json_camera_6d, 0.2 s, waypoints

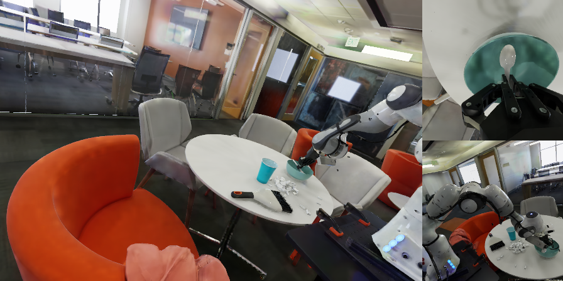R 562 169 1395, -40 68 62, -88 -10 -47, 11. Camera 558, 30 -88 -37
{"arm": {"position": [0.562, 0.169, 1.395], "rotation": [0.258, 0.730, -0.633, -0.878, -0.097, -0.469], "gripper": 0.011}}

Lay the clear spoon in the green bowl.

{"arm": {"position": [0.561, 0.170, 1.393], "rotation": [0.259, 0.729, -0.634, -0.877, -0.097, -0.470], "gripper": 0.050}}
